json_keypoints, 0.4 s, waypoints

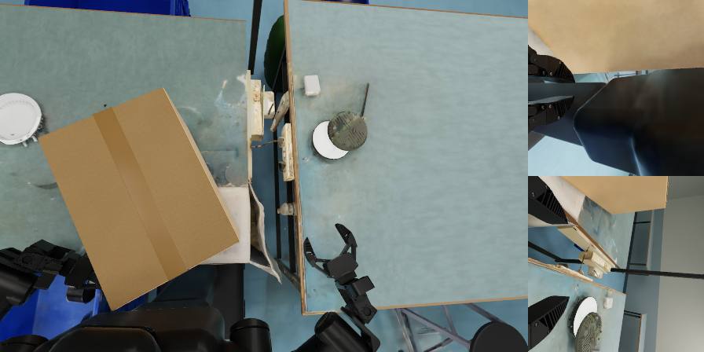R 266 -443 159, 90 35 -26, 37 -93 4, 94. L 114 129 62, -44 -84 -33, -89 46 0, 20. Camera 304 -200 857, 16 -11 -98, -2 -99 11
{"right": {"points": [157.3, -484.6, 189.3, 244.3, -389.8, 156.1, 286.7, -495.9, 161.1]}, "left": {"points": [166.7, 229.0, 102.0, 96.6, 137.9, 62.3, 131.8, 119.5, 62.3]}}

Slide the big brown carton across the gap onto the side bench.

{"left": {"points": [172.0, 223.3, 100.7, 102.3, 131.9, 61.0, 137.1, 113.7, 61.1]}}
